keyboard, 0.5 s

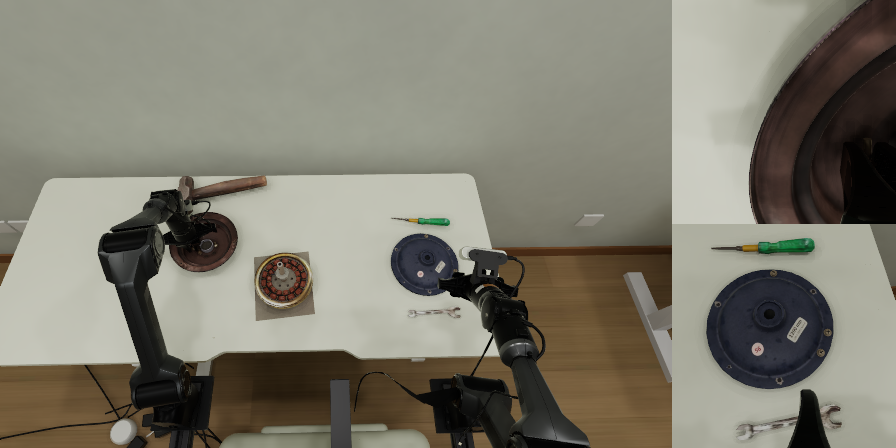R 316 836 341, 6 78 62, 99 1 -11, 57. L -399 1021 510, -1 100 -7, 95 3 32, 10. Camera 1048, 1 87 50, 100 -1 0

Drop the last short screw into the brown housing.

L> s1 x5
